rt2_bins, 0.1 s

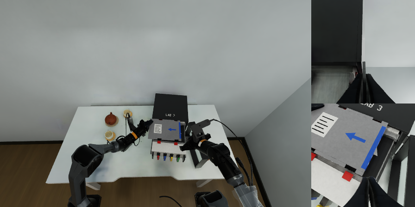R 264 -218 275, 62 25 -75, 38 -92 0, 0. L 424 -23 188, 69 -73 -3, 4 -1 100, 3. Camera -51 -34 945, 64 -2 -77, -3 -100 1

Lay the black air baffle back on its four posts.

0 128 128 128 128 128 128 254 128 128 128 128 128 128 255
